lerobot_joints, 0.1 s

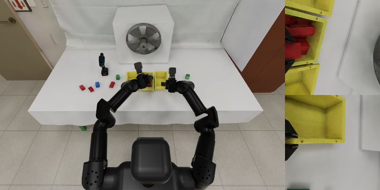R joints -80 -28 58 -64 -103 53 -53, 714 -201 69, 77 -3 -64, -4 -100 0, 10. L joints -91 7 -80 -46 126 24 43, 749 -32 101, 79 -25 -56, -3 -93 38, 31. Camera -94 18 923, 62 0 -78, -1 -100 -1
{"right_j1.pos": -80.5, "right_j2.pos": -28.5, "right_j3.pos": 58.5, "right_j4.pos": -64.0, "right_j5.pos": -102.5, "right_j6.pos": 52.9, "right_j7.pos": -53.3, "right_grip.pos": 10, "left_j1.pos": -90.8, "left_j2.pos": 7.3, "left_j3.pos": -80.4, "left_j4.pos": -46.5, "left_j5.pos": 126.3, "left_j6.pos": 23.6, "left_j7.pos": 42.9, "left_grip.pos": 30}

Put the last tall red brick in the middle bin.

{"right_j1.pos": -80.5, "right_j2.pos": -28.5, "right_j3.pos": 58.5, "right_j4.pos": -64.0, "right_j5.pos": -102.5, "right_j6.pos": 52.9, "right_j7.pos": -53.3, "right_grip.pos": 0, "left_j1.pos": -89.9, "left_j2.pos": 6.3, "left_j3.pos": -81.1, "left_j4.pos": -44.3, "left_j5.pos": 125.6, "left_j6.pos": 23.2, "left_j7.pos": 41.3, "left_grip.pos": 0}
